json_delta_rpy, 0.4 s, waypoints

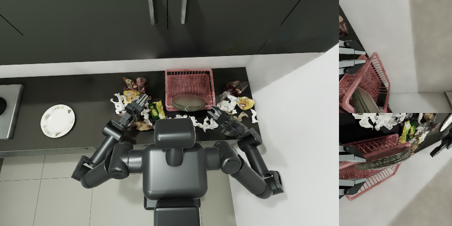R 321 -266 179, 74 63 -23, 57 -40 72, 35. L 408 168 219, 81 -57 -12, -58 -80 -14, 12. Camera -28 18 1238, 30 -1 -95, -3 -100 0

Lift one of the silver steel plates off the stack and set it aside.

{"right": {"position": {"x": 5.6, "y": 20.8, "z": -14.2}, "rotation": {"roll": -2.7, "pitch": -3.8, "yaw": 6.2}, "grip": 0.32}, "left": {"position": {"x": -31.7, "y": -96.8, "z": -13.0}, "rotation": {"roll": 20.2, "pitch": -11.9, "yaw": -12.6}}}
